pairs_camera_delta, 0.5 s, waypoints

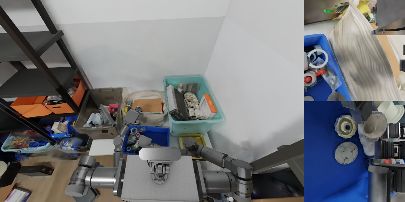R -104 410 1185, -12 47 88, 59 74 -32, 21, tips -59 -73 131, -66 -109 132, -34 -104 111, -6 -90 64. L -131 161 1156, 19 50 85, -3 -86 51, 118, tips -61 51 145, -88 181 129, -68 210 123, -11 105 33. Camera 1214, -3 -66 -75

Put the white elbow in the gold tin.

R: position x=+9 y=-26 z=-30 rotation rx=+0.0 ry=+0.2 rz=+0.0 grip=-2 thumb thumb_x=+0 thumb_y=+0 thumb_z=+0 index index_x=+0 index_y=+0 index_z=+0 ring ring_x=+0 ring_y=+0 ring_z=-1 | L: position x=+1 y=+0 z=-1 rotation rx=+0.1 ry=-0.1 rz=-0.1 grip=+4 thumb thumb_x=+0 thumb_y=+1 thumb_z=+0 index index_x=+1 index_y=-1 index_z=+0 middle middle_x=+0 middle_y=-1 middle_z=+0 ring ring_x=+0 ring_y=+0 ring_z=+0
